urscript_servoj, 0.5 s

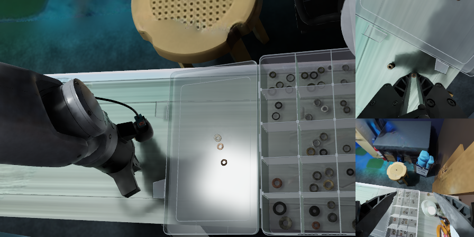R joints -36 -28 47 -122 145 48 -80, 454 -191 297, 54 11 -83, 15 -99 -4, 82. L joints 158 77 -104 -107 -113 18 2, 317 167 14, 0 -1 -100, -86 -51 1, 9. Camera 152 -187 866, 27 31 -91, 9 -95 -29
servoj([-0.6240, -0.4826, 0.8183, -2.1232, 2.5349, 0.8440, -1.3980]) # right
rq_move(2) # right
servoj([2.7515, 1.3369, -1.8123, -1.8710, -1.9660, 0.3188, 0.0266]) # left
rq_move(227) # left

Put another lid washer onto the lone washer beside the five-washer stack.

servoj([2.7208, 1.3378, -1.8154, -1.8918, -1.9742, 0.3306, 0.0262]) # left
rq_move(193) # left
